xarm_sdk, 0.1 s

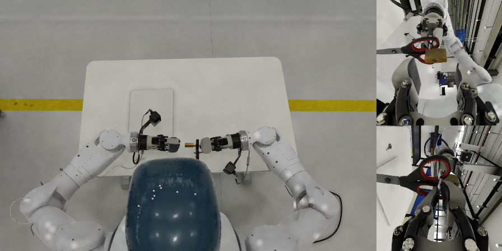R 368 -83 219, -19 98 -3, -17 0 99, 6. L 373 12 237, 2 -100 -2, -10 -2 99, 61. Camera 29 -18 1306, 36 -1 -93, 2 -100 2
right.set_servo_cartesian([368.1, -83.1, 218.6, 92.0, 9.6, -168.9])
right.set_gripper_position(44)
left.set_servo_cartesian([372.9, 12.1, 237.2, 91.3, -5.9, 0.9])
left.set_gripper_position(411)

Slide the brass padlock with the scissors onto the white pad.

right.set_servo_cartesian([368.1, -83.1, 218.7, 91.9, 9.6, -168.9])
right.set_gripper_position(0)
left.set_servo_cartesian([366.2, 0.6, 234.9, 91.1, -5.1, 1.2])
left.set_gripper_position(417)
